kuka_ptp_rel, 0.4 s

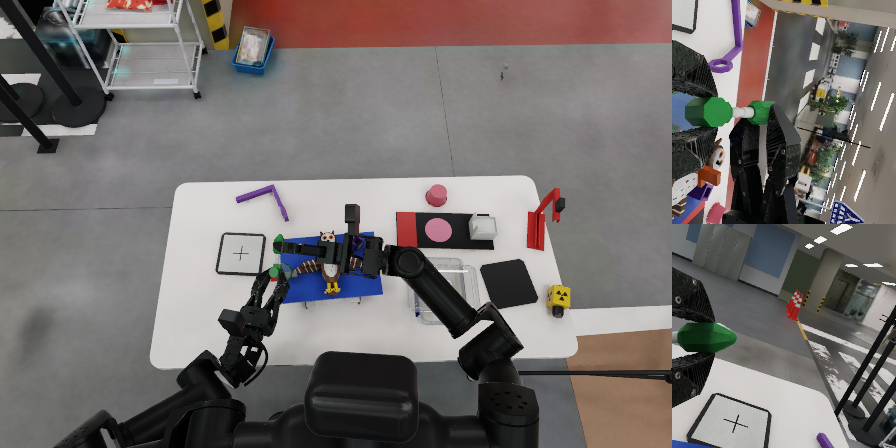R joints -40 -18 43 -86 -103 41 -8, 482 170 216, 26 93 -25, 33 -33 -89, 27. L joints 11 64 -40 -125 48 -26 30, 425 176 182, 94 -31 -12, -27 -93 26, 26. Camera 1 41 1280, 45 -2 -89, -3 -100 1

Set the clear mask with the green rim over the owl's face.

R: PTP_REL {A1 1.14, A2 -0.65, A3 0.53, A4 -1.77, A5 -0.03, A6 -1.06, A7 -0.46}
R: GRIP(0.0)
L: PTP_REL {A1 0.17, A2 -0.08, A3 -0.07, A4 0.04, A5 -0.24, A6 -0.13, A7 0.06}
L: GRIP(0.0)
